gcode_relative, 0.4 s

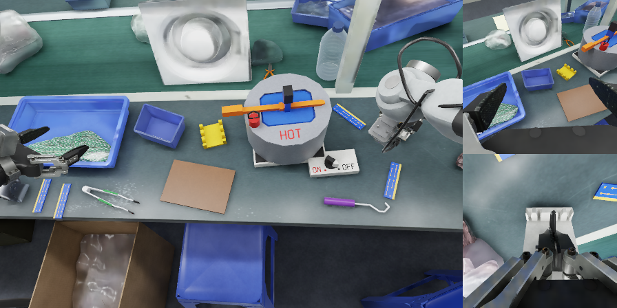R 620 -275 74, 38 -29 -88, 59 81 0, 5. L 427 450 331, 77 -32 -56, -38 -92 0, 100. Camera 141 34 850, 44 15 -89, 8 -99 -12

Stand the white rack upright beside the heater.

T1 G91 G1 X-44.9 Y25.8 Z17.8 A7.7 B4.6 C-3.3 S0.0
